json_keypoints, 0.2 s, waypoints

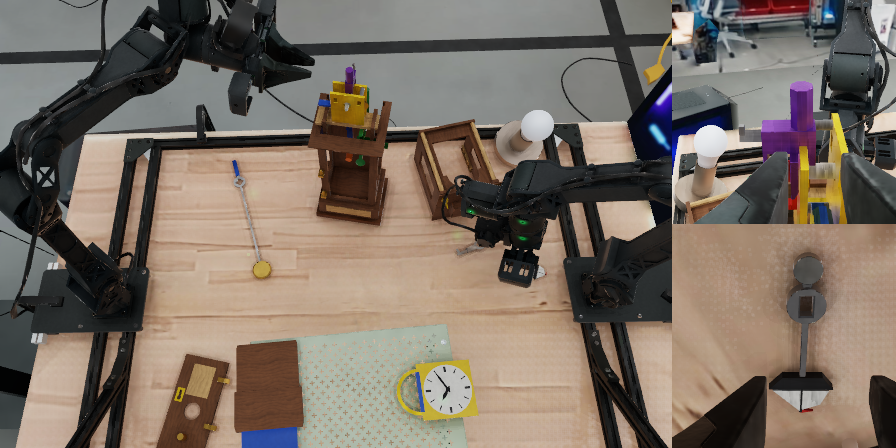R 67 -325 58, -8 -23 -97, 93 -38 1, 34. L 239 63 400, -20 -97 -16, -98 20 0, 18. Camera -287 1 1009, 41 3 -91, -1 -100 -4
{"right": {"points": [76.4, -297.5, 174.3, 41.5, -314.7, 57.6, 91.5, -335.1, 58.2]}, "left": {"points": [263.6, 179.1, 418.3, 220.8, 66.9, 399.6, 257.8, 59.2, 399.6]}}

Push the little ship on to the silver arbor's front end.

{"right": {"points": [77.1, -299.0, 171.9, 40.8, -316.9, 55.7, 91.0, -338.0, 56.0]}, "left": {"points": [263.4, 179.1, 418.3, 221.4, 66.8, 399.5, 257.0, 59.4, 399.5]}}
